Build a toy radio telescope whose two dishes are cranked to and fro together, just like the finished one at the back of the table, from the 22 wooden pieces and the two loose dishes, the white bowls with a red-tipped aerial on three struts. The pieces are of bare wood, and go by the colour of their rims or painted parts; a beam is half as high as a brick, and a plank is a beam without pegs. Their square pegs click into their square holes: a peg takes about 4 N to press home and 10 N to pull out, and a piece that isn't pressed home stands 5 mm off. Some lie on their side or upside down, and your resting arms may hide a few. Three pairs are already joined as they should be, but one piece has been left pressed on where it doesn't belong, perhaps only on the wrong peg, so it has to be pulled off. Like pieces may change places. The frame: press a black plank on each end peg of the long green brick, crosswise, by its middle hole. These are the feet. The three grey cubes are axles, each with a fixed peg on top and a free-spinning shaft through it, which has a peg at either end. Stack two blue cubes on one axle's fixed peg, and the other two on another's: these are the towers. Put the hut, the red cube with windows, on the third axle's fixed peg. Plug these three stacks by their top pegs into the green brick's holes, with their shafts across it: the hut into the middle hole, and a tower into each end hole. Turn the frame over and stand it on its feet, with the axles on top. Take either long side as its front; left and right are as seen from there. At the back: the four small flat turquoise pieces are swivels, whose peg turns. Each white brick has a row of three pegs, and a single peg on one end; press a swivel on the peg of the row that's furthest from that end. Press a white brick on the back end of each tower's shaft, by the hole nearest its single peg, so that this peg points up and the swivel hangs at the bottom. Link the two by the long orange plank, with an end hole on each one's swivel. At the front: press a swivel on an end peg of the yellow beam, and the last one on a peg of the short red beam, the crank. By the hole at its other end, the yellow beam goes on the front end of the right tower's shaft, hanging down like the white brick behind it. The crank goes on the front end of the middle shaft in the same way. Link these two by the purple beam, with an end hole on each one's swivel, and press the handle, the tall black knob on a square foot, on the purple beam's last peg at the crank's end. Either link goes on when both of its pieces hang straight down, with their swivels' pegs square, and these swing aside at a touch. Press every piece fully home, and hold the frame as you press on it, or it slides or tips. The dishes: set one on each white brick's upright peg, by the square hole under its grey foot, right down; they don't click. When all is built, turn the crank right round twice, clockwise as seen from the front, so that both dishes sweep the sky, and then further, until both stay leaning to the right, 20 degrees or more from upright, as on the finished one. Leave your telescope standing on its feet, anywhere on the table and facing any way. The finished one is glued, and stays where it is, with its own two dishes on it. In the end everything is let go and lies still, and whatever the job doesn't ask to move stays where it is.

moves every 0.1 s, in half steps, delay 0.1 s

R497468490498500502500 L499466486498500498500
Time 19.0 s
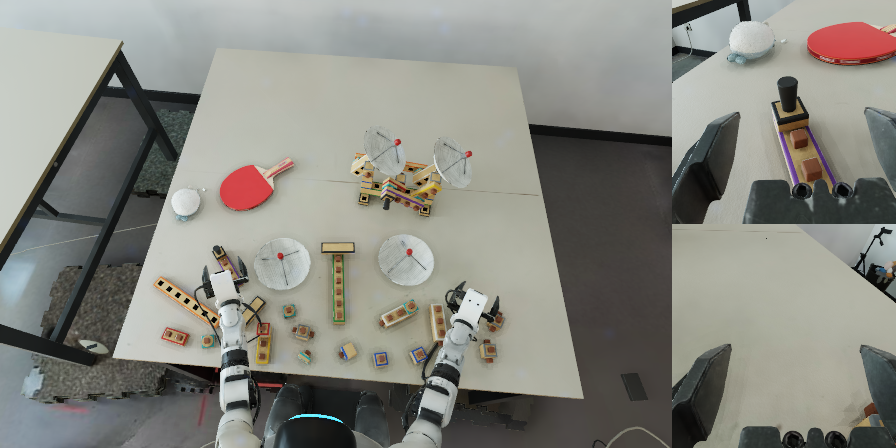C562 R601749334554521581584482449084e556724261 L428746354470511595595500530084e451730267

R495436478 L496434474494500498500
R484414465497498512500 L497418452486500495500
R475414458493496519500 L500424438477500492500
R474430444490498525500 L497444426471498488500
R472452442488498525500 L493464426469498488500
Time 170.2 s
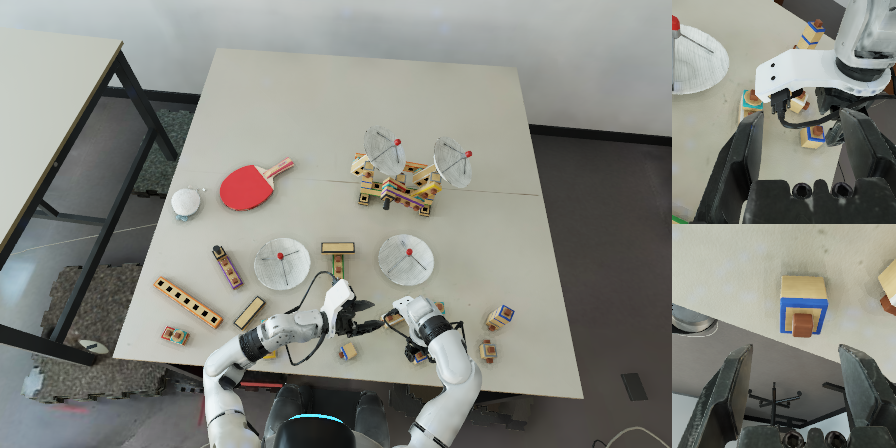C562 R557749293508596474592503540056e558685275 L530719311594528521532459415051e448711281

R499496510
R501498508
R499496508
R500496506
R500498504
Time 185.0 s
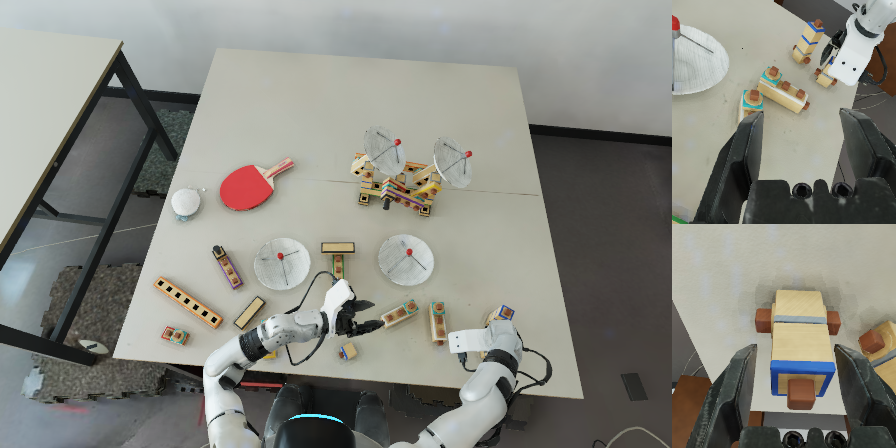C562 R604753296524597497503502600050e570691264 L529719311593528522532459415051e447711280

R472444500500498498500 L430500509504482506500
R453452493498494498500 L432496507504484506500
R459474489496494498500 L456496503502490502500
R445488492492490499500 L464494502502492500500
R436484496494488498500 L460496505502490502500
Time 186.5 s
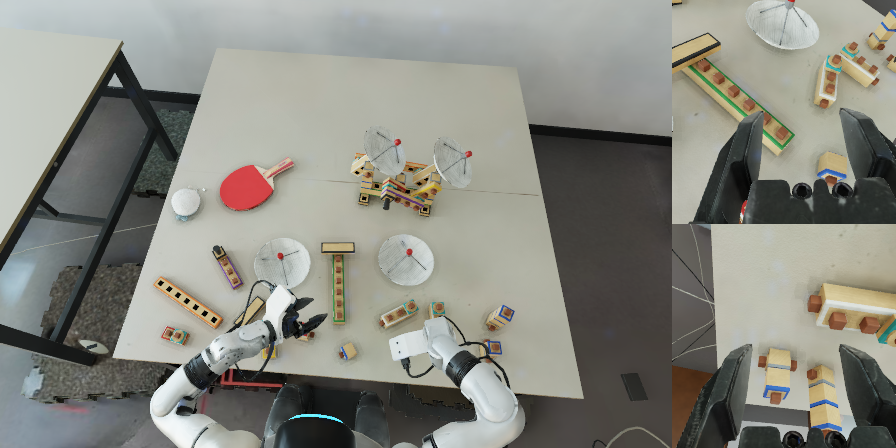C562 R566740295527596501484504599057e569674260 L495722316579537550561468427051e425707264

R412500504502486502500 L451498509504488504500
R410500502502484502500 L451496509504486504500
R412500504504486504500 L451498509504486504500
R412500502502486504500 L451496509504488504500
R412502500502486504500 L449498510506488504500
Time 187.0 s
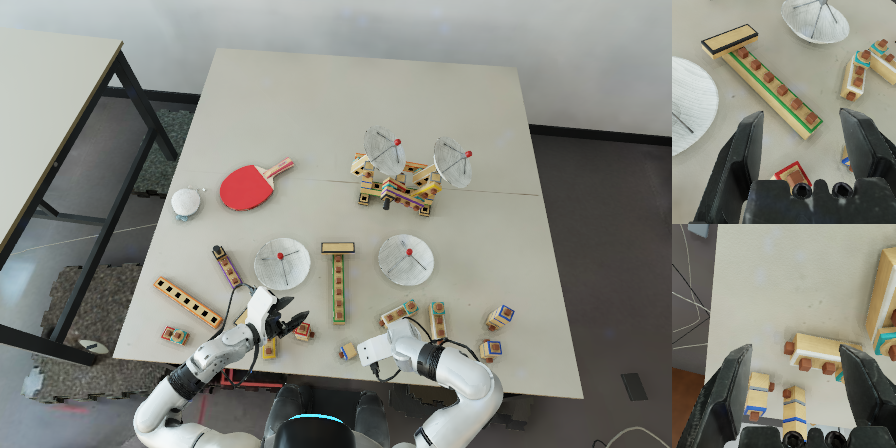C562 R548741295526596504474503596057e561674270 L484723317572538558568472433051e421704257

R414502500502486502500 L447498510504486504500e488490471
R414502500502486502500 L447498512504486504500e490492473
R412500500502486502500 L445496514506486506500
R416500502502488504500 L445498512507486508500
R420504501500490504500 L447498512506486506500
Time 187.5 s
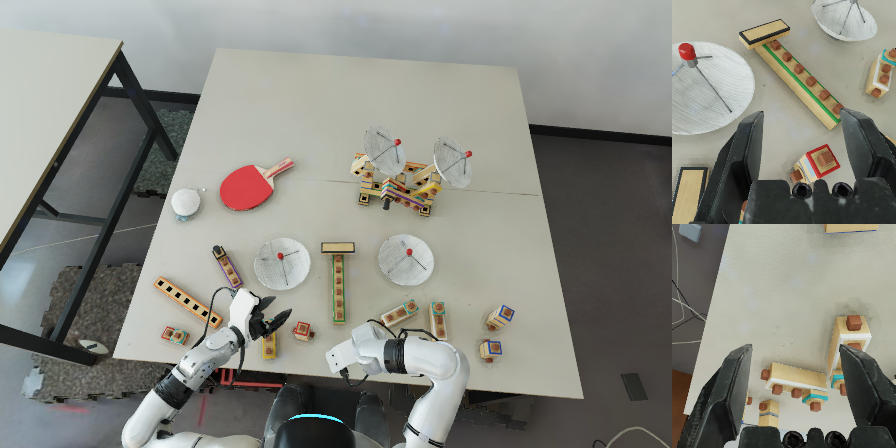C562 R530742295526596506463504593057e549676278 L473724319566539565575474439051e418701252

R428506503500490504500 L453496511506488506500
R438506502500490504500 L459496511504490506500
R450504501502492504500 L465496510504492506500
R458504499500494504500 L470498508502494504500
R468508500500494504500 L474498506502494504500
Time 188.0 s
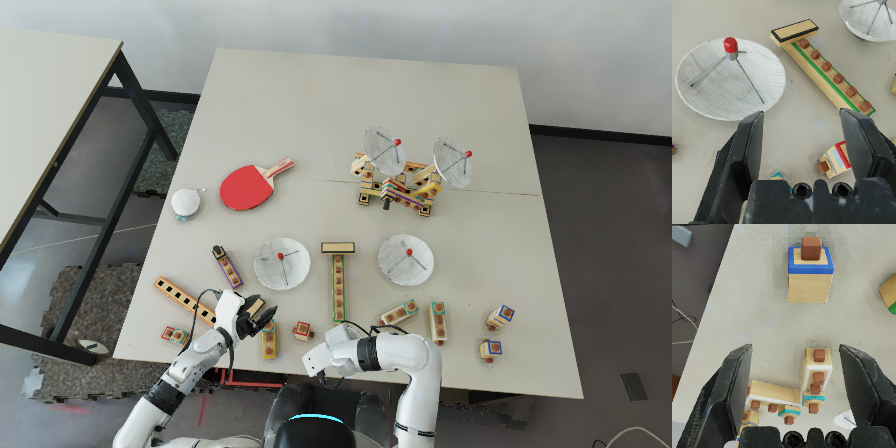C562 R517744295525596509457503590057e539679282 L465724320560539570580478444051e417698248

R476512500 L478498505502494504500
R480514499 L480498503502496504500
R482514501 L482500503
R484512503 L480500503502496504500
R484512503502494502500 L482500505502494504500
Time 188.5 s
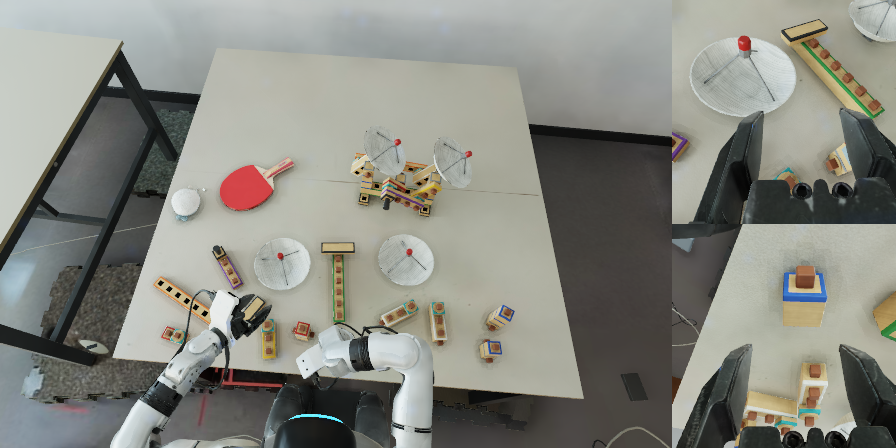C562 R514747295525597507457504590057e536682283 L462724320558539572581479446051e417697247

R484510503502494502500 L482500505500496504500
R488506503502494502500 L486500505
R490502503 L490500503
R490500501 L494500500
R490500501 L494500500
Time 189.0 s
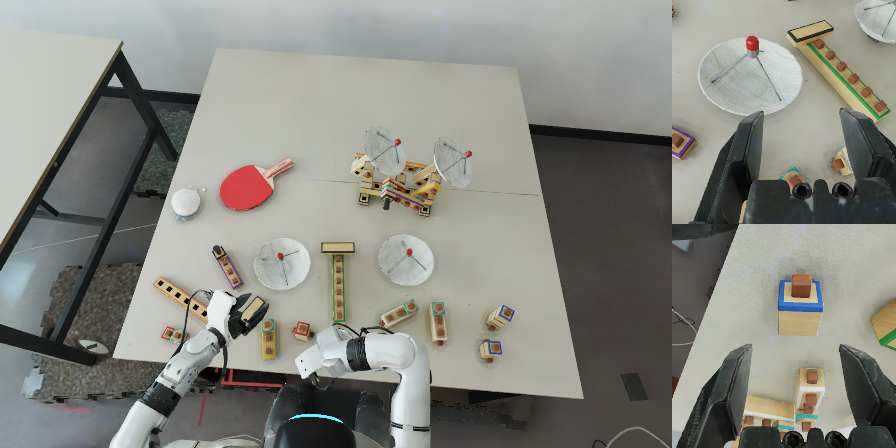C562 R513749295525597508456504590057e534683283 L460724321556539573582480447051e417697247

R490500499 L494500500
R490498499 L494502500
R490498499 L496502500
R492498499
hold
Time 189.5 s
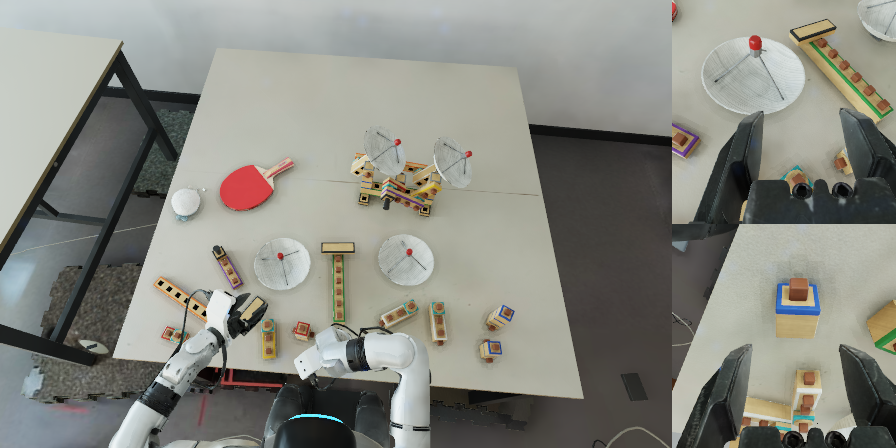C562 R512749295524597508455503589057e534684283 L460724321556540573583481447051e417696247

hold
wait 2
R504520502502502500500
R506536504
R508536505
R509528509504504498500
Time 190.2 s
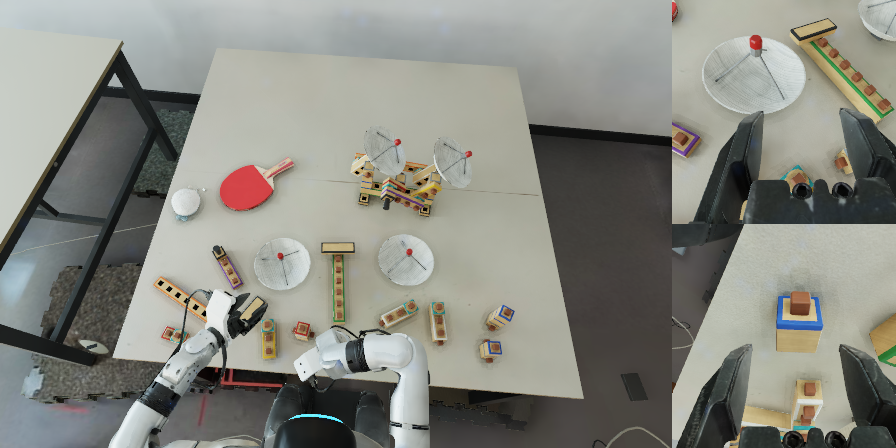C562 R512753295523597508455503589057e534686283 L459724321556540573583481448051e417696247

R507526508
R508524505
R508520505
R504514502
R504514502
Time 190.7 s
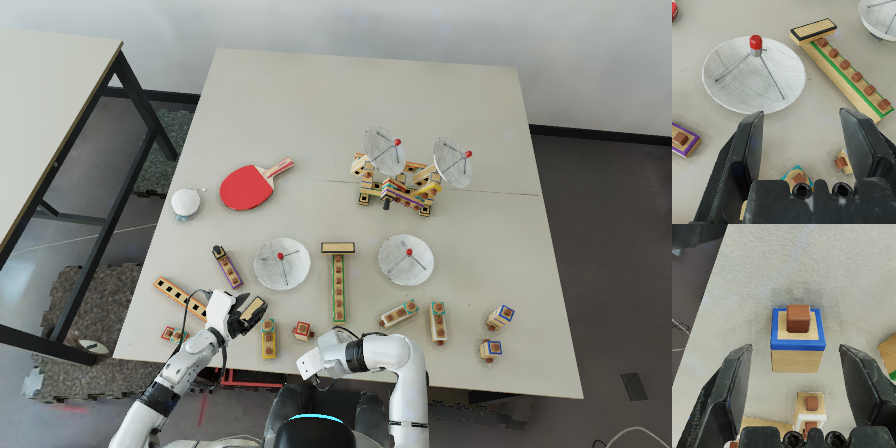C562 R513758296524597509456502590057e534690283 L459724321556540573583481448051e417696247

R504516502500502500500
R506518504
R504514504
R504508502502500498460
R502504500502500498460
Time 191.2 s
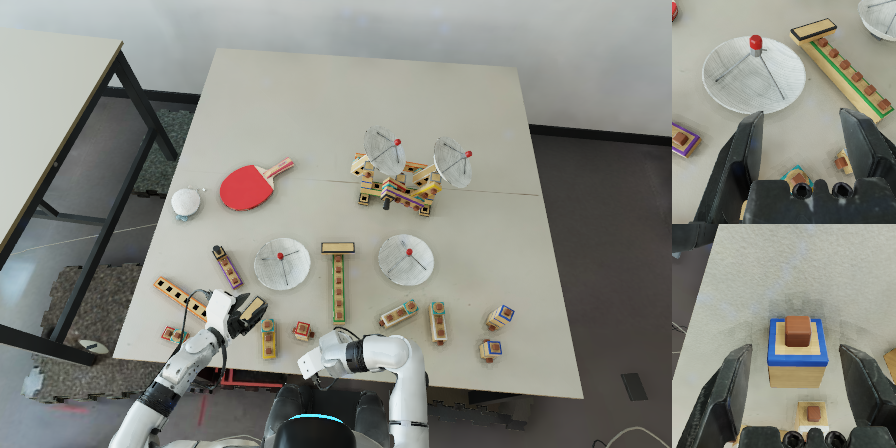C562 R514760296524597509457502590050e534692283 L459724321556540573583481448051e417696247

R504502500500500498460
R504502500500500498469
R504502500500500498469
R504502500500500498469
R504502500
R504502500
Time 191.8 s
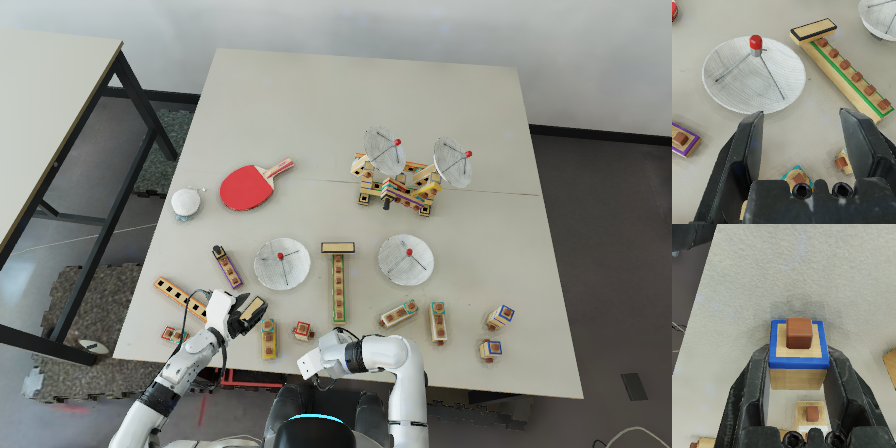C562 R514761296524597510457501590031e534693283 L459724321556540573583481448051e417696247

hold
hold
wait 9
R496472500500502504490
R488442501501500508490
R456420503503496522490
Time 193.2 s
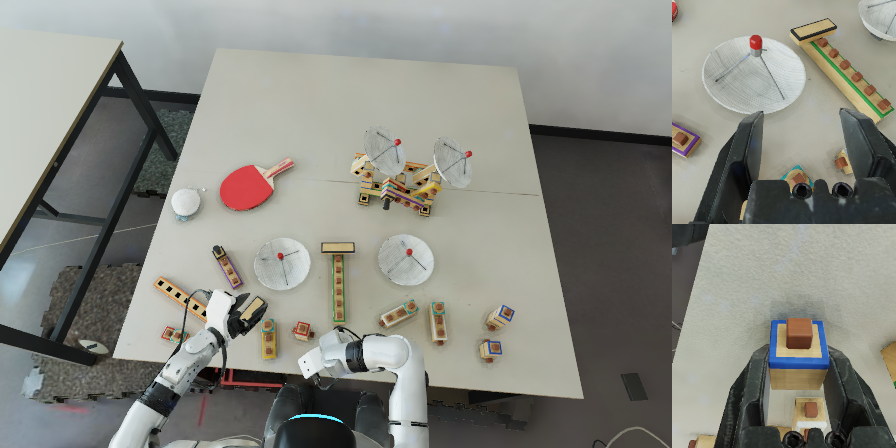C562 R514758297524596511457500590031e534691283 L459724321556540573583481448051e417696247

R428418505506492534490
R412426510511492543490
R409432514513494545490
R409434518515496547490
R409430520517496547490
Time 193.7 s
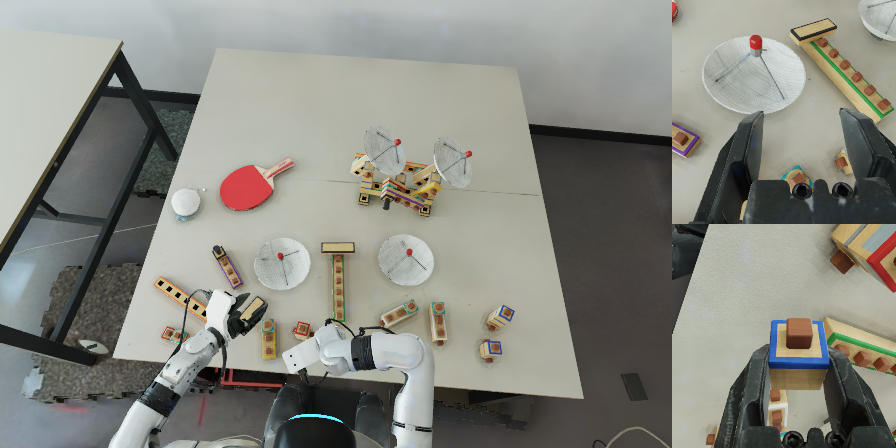C562 R501743300499598519456483588031e537684283 L459724321556540573583481448051e417696247

R413426524517498547490
R420422526517502547490
R426420527517504547490
R432416529517506547490
R438410532517508547490
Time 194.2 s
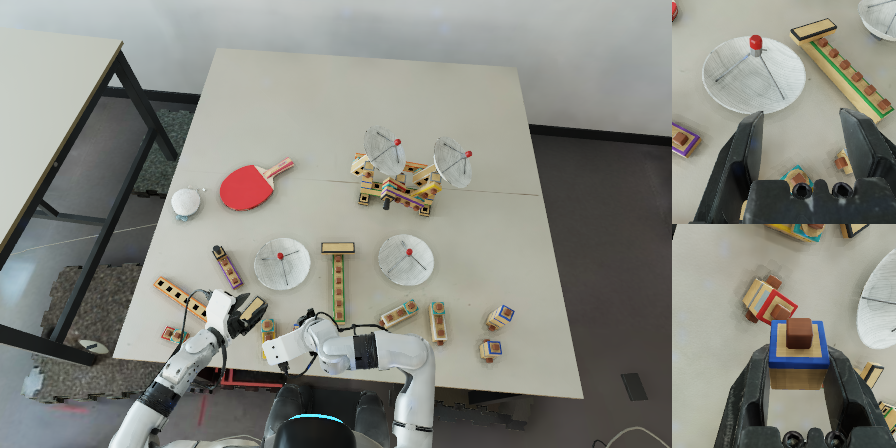C562 R485730305469590531465459584031e537684283 L459724321556540573583481448051e417696247

R442408532517510547490
R450406535517512547490
R456406535517512547490
R467404538517514547490
R473402540517516545490
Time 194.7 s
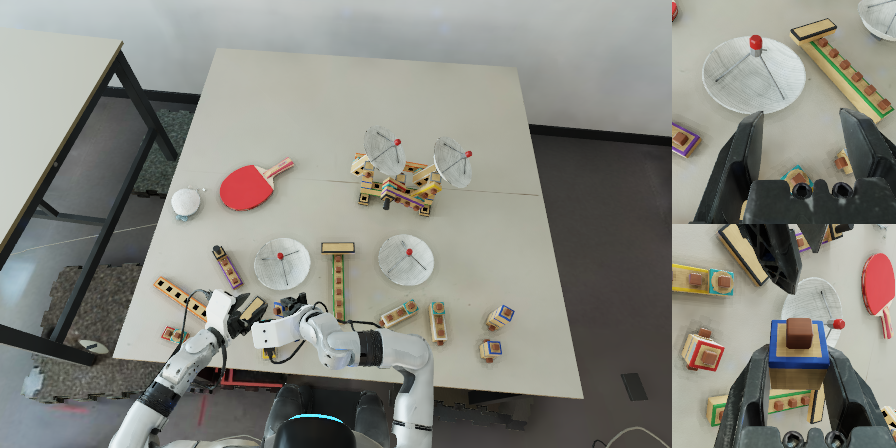C562 R475713312447571545489441580031e537685283 L459724321556540573583481448051e417696247

R483402543517520545490
R491404543519520545490
R501406544517522543490
R509404545519524543490
R519410547517526541490
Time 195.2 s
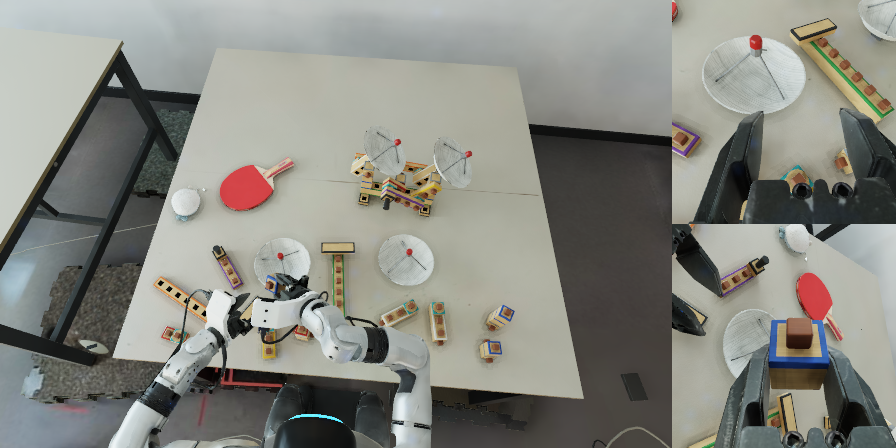C562 R472696321437548561519433572031e537687283 L459724321556540573583481448051e417696247

R527412548517526541490
R535416548517528539490
R543420545517528539490
R551426543517530537490
R559430542515532537490
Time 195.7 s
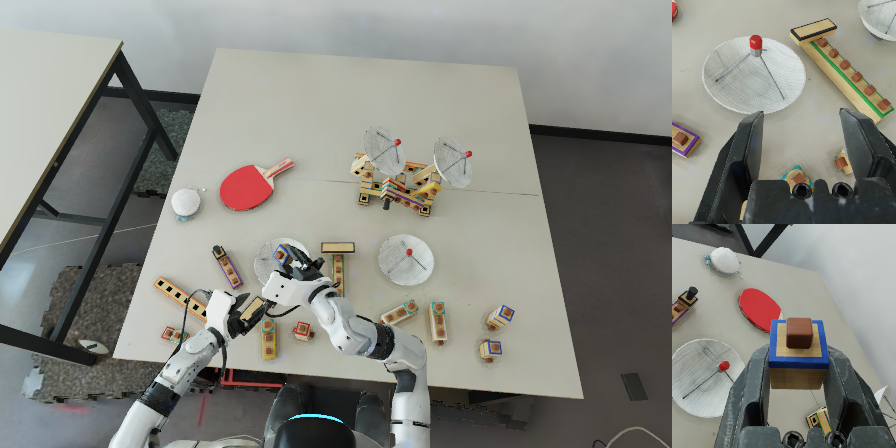C562 R479682332442524578551436557031e537690283 L459724321556540573583481448051e417696247

R565436540514532535490
R571444537514532535490
R548458523512522523490
R545464519509520521490
R547466517509520519490
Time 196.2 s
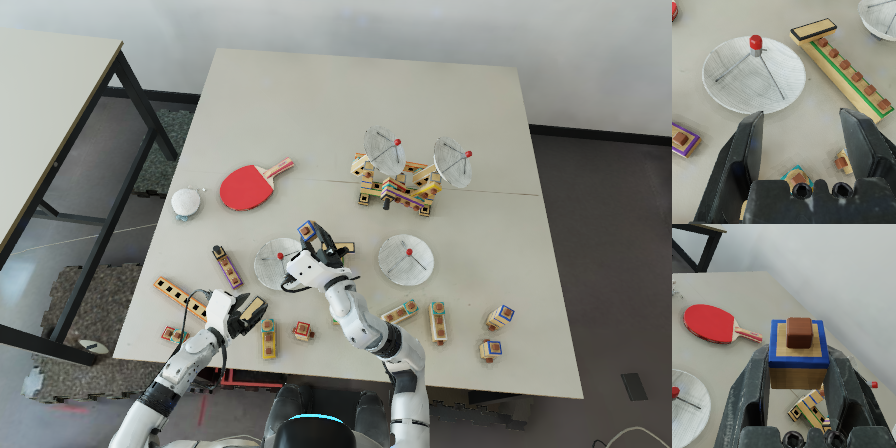C562 R491674340458507590574446539031e538694283 L459724321556540573583481448051e417696247

R549468517509522521490
R531472510509514513490
R526478506507510512490
R528482504507510510490
R530480504507510512490
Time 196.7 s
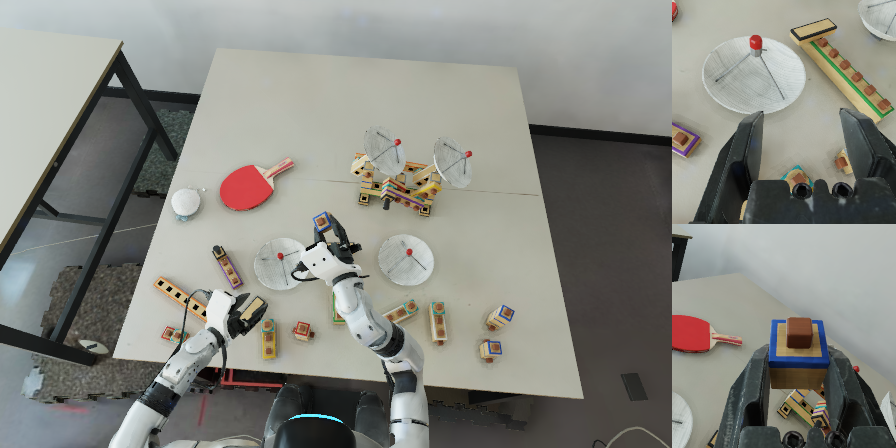C562 R498672344469501595583452528031e538695283 L459724321556540573583481448051e417696247

R526478502509510509490
R520480501507508508490
R518480501507506508490
R514482499507504508490
R516484501507506508490
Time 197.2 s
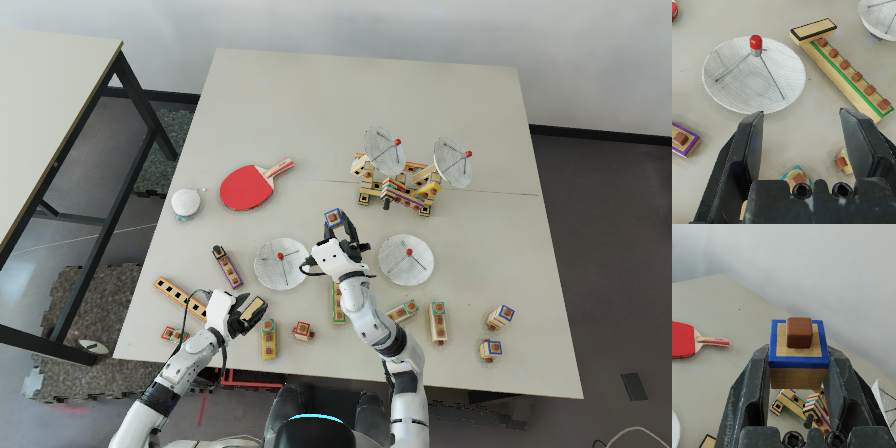C562 R503671345476498597587456521031e538697283 L459724321556540573583481447051e417696247

R514482499506506506490
R506482498506502506490
R502484496
R498486496
R498486496
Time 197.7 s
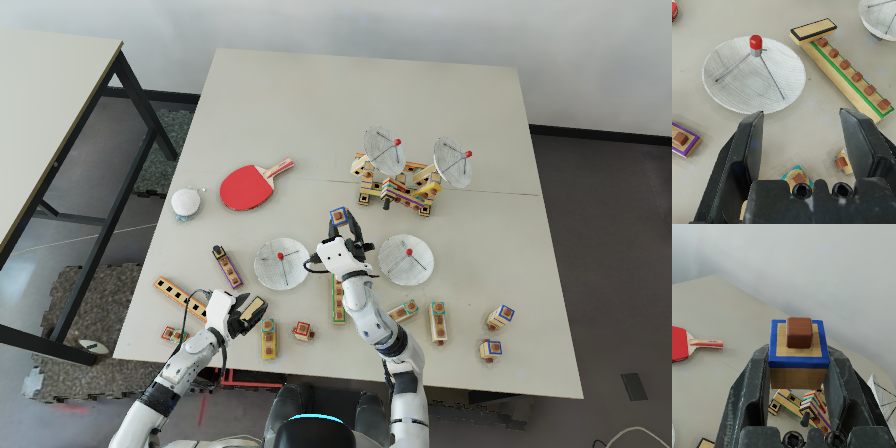C562 R506670346479497598589458518031e538697282 L459724321556540573583481447051e417696247

R498486496
R500488496
R500488496
R498490496
R500494498
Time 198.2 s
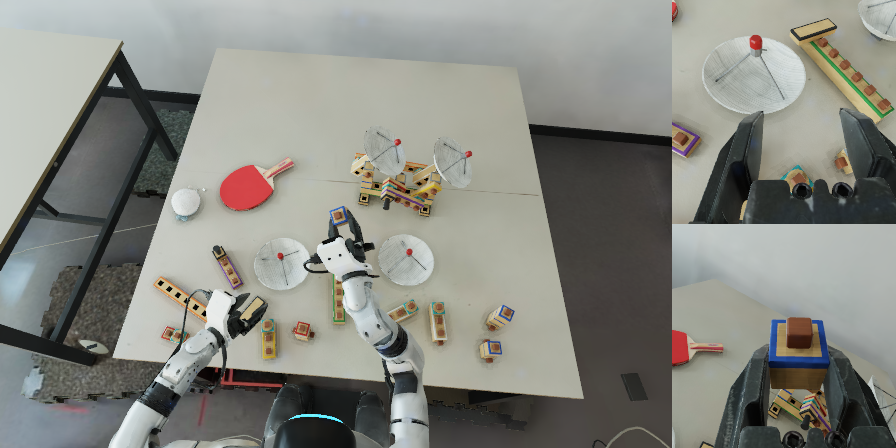C562 R506669346479495598589459517031e538697282 L459724321556540573583481447051e417696247

R500496498
hold
hold
R530500506502512506490
R561500512503524514490
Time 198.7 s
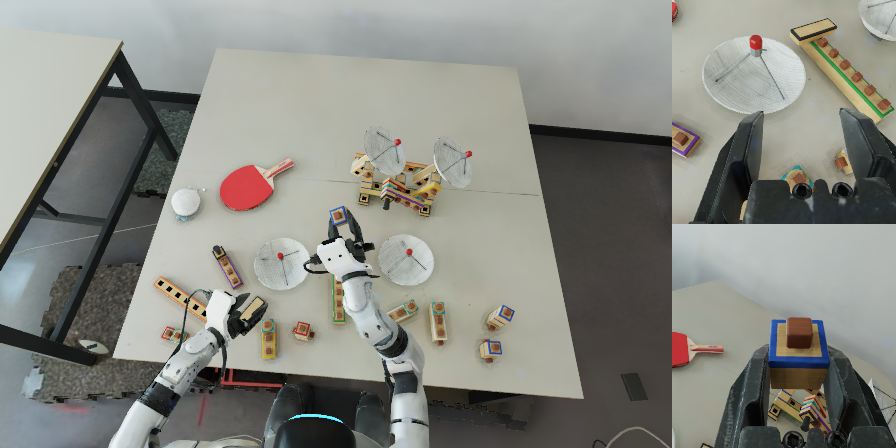C562 R506669346479494598590459517031e538698282 L459724321556540573583481447051e417696247

R561502510503524516490
R565506508503524516490
R571510507503528518490
R563510506503524516490
R566512504503526516490
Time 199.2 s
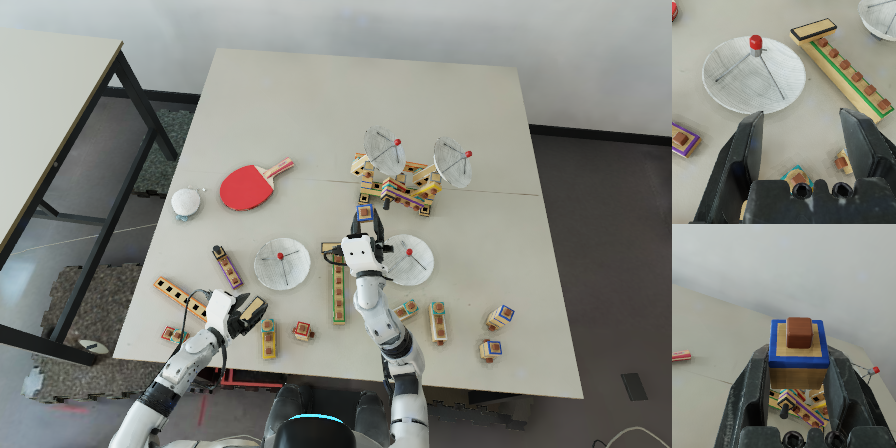C562 R520669348499490600595470498031e539701282 L459724321556540573583481447051e417696247

R572516501501528516490
R564516502501524514490
R564520498501524514490
R570526495501526514490
R564524494501526512490
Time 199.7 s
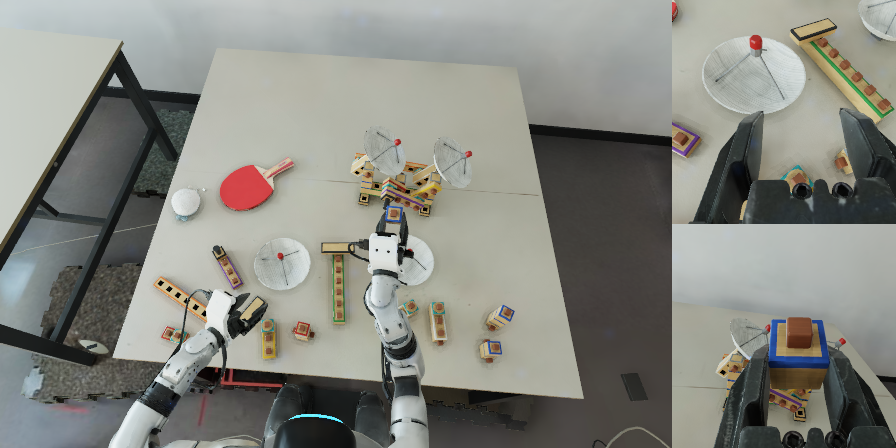C562 R535672348521490597596481478031e540705280 L459724321556540573583481447051e417696247

R563524490501526512490
R565530486501528512490
R563530486501526512490
R561532482501526510490
R561534480501526510490
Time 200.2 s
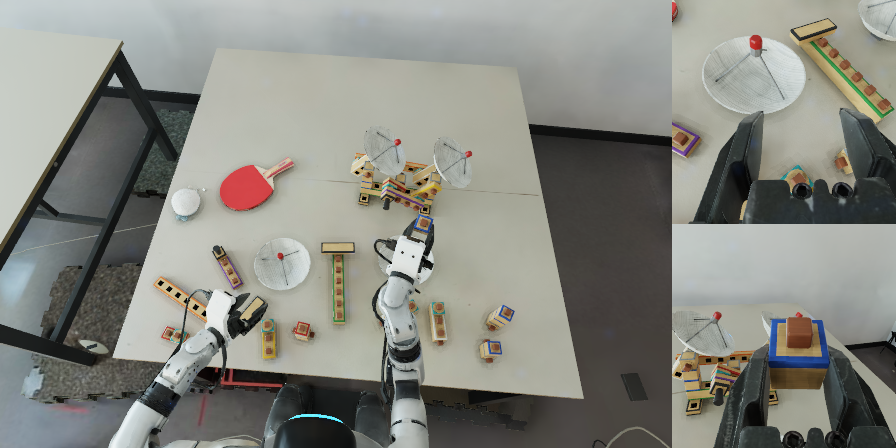C562 R550678346542493590590491457031e541710278 L459724321556540573583481447051e417696247

R557534480501524510490
R557534478501526510490
R558538474499528510490
R554540474499526510490
R554540470499526508490
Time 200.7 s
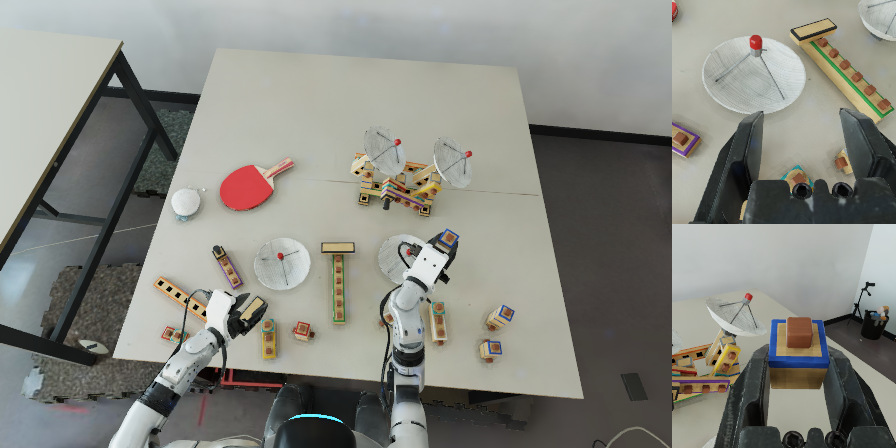C562 R565686341562498579579498438031e542715276 L459724321556540573583481447051e417696247

R552542468499526508490
R550540469499526508490
R548542467499526508490
R548546463499526508490
R546550463496526506490
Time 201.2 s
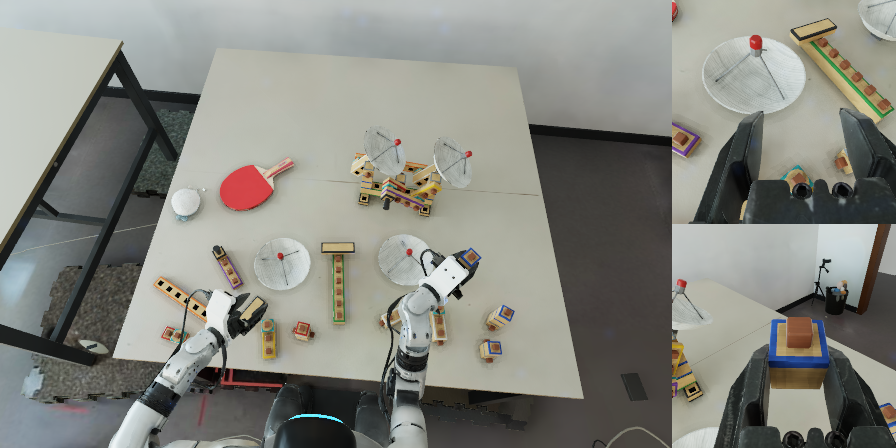C562 R578696334577505563563503423031e542719272 L459724321556540573583481447051e417696247

R541548461496526506490
R541548459496526506490
R539548457496526506490
R537548455496526506490
R535550454494526506490
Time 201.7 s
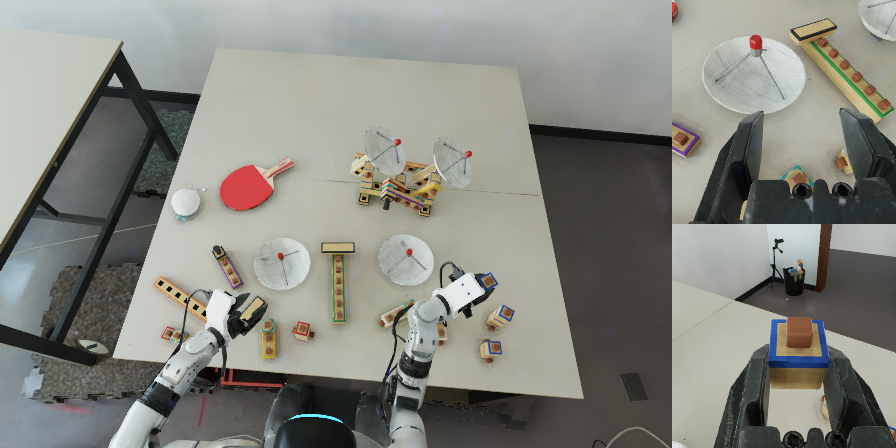C562 R589707324589512544544505410031e542724269 L459724321556540573583481447051e417696247

R533550456494526506490
R531550454494526506490
R529552450494526504490
R527552450494524504490
R525552450494524504490
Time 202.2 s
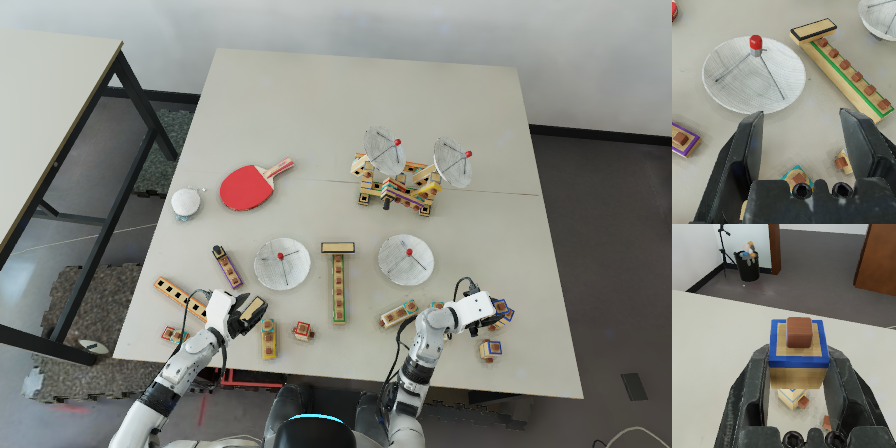C562 R598718312595520522522504402031e542727265 L459724321556540573583481447051e417696247

R523552450494526504490
R519550453494524504490
R510534467496516502490
R506532478496510500490
R503530484496506498490
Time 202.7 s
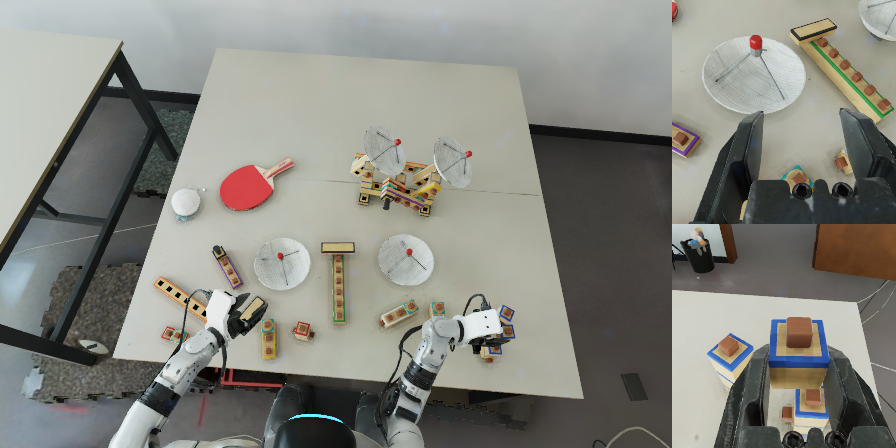C562 R604729302597525503503501400031e542730262 L459724321556540573583481447051e417696247

R503532486496506498490
R501524490496504498490
R500520494498502498490
R500516494498502498490
R498512496
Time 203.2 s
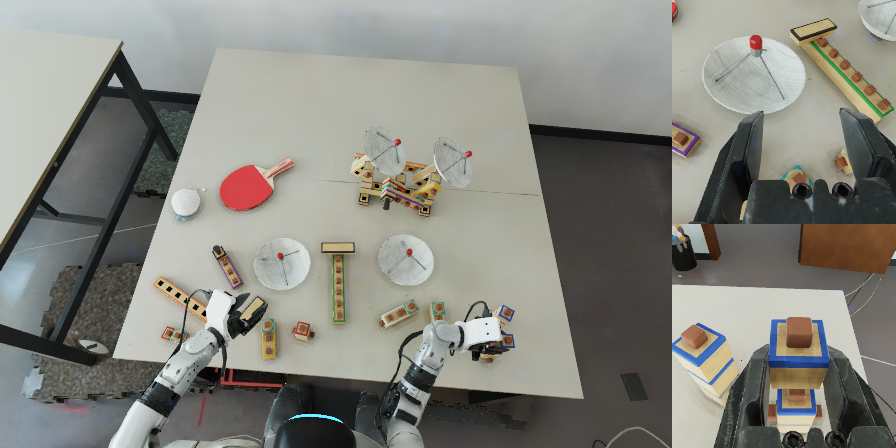C562 R605735298596526496496500400031e541731260 L459724321556540573583481447051e417696247

R498510500
R496510504
R494510506
R494508506
R494508506
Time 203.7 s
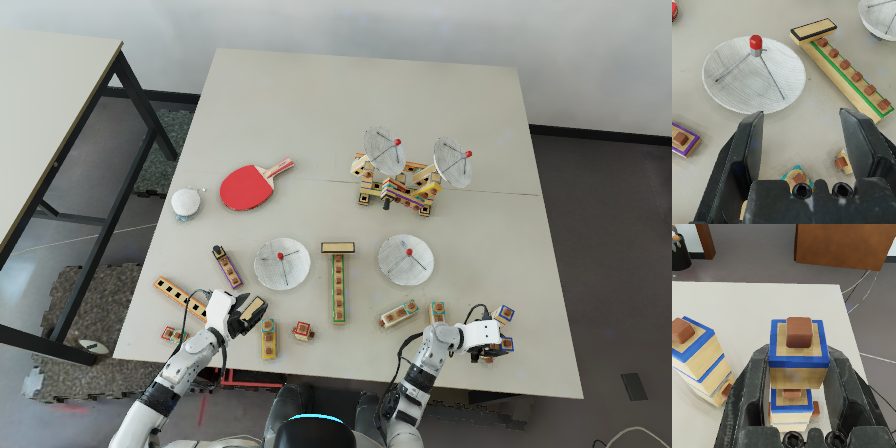C562 R605737297596526494494500400031e541731260 L459724321556540573583481447051e417696247

R496506506
R496504504
R496500506
R496498506
R494498506
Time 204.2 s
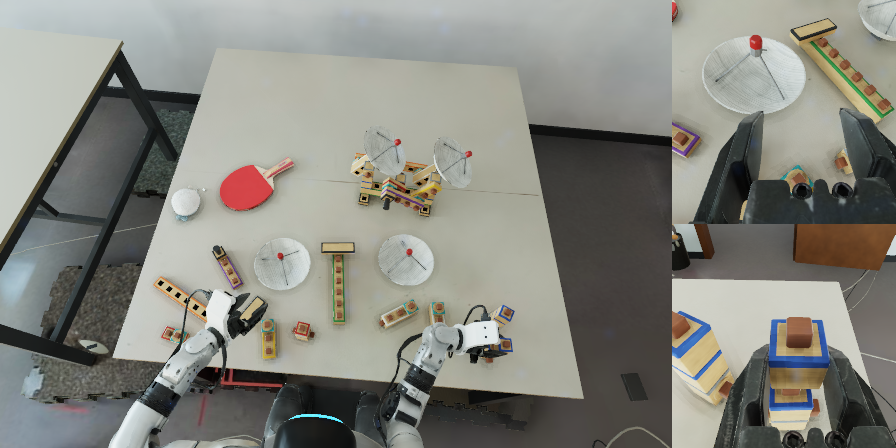C562 R605739297596526494494500400031e541731260 L459724321556540573583481447051e417696247

R494496506
R496496506
R498496504
hold
hold
hold
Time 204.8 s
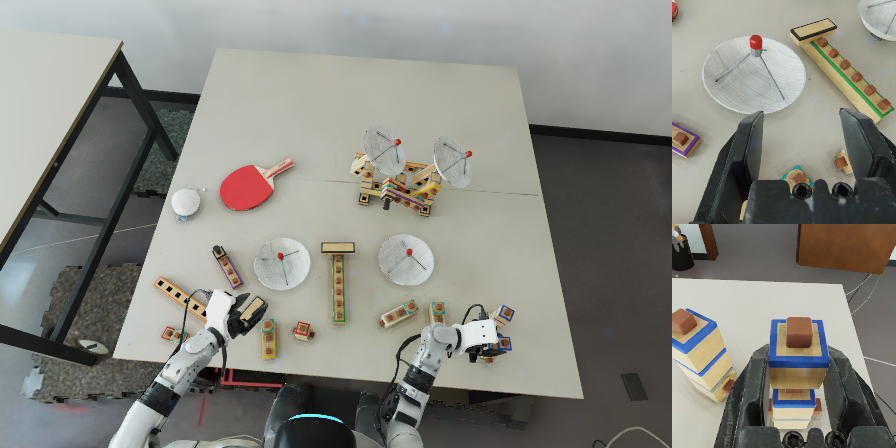C562 R605738298597525496496499400031e541732259 L459724321556540573583481447051e417696247

R498502500
hold
R498504500
R498506500
R498508500
R498508500
R498508498
R498508500
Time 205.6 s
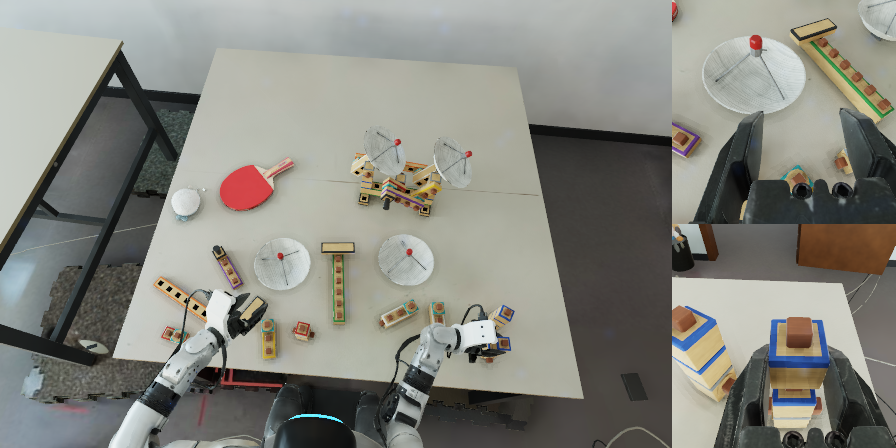C562 R605739298597525496496499400031e541732259 L459724321556540573583481447051e417696247

R498506500
hold
hold
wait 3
R498504500
R498506500
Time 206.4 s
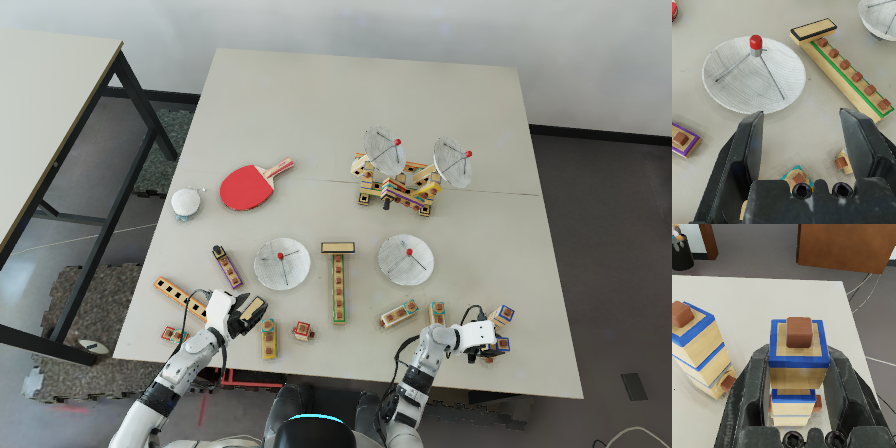C562 R604740297597525496496499400031e541732259 L459724321556540573583481447051e417696247

R500506500
R500506500
R500504500
hold
hold
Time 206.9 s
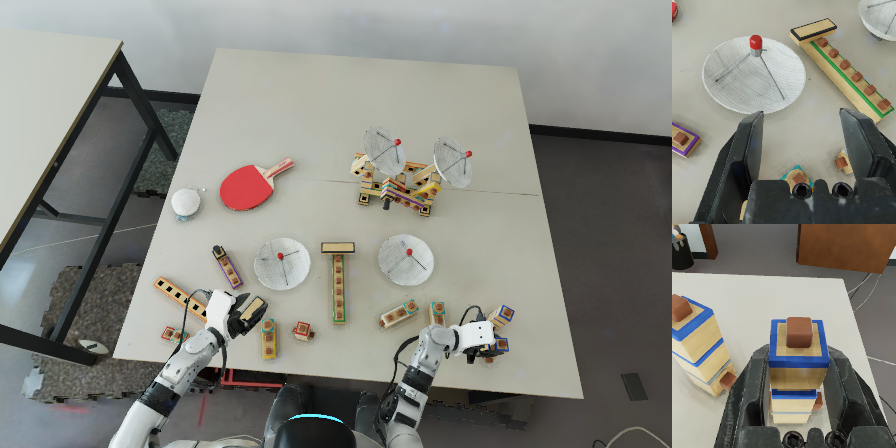C562 R604741297597525496496499400031e541732259 L459724321556540573583481447051e417696247

hold
R502498500
R502494502
R502496502
R502498502
R502498500
R502500500
hold
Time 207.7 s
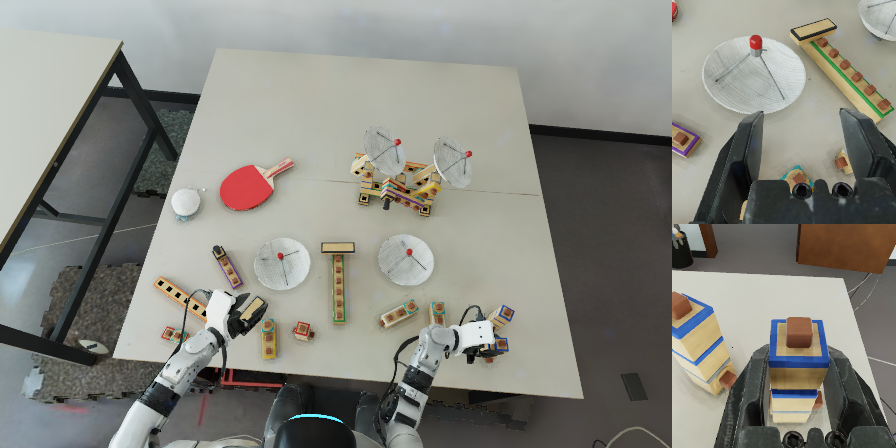C562 R604741298597525496496498400031e541732259 L459724321556540573583481447051e417696247

hold
hold
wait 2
R500502500
hold
R500504500
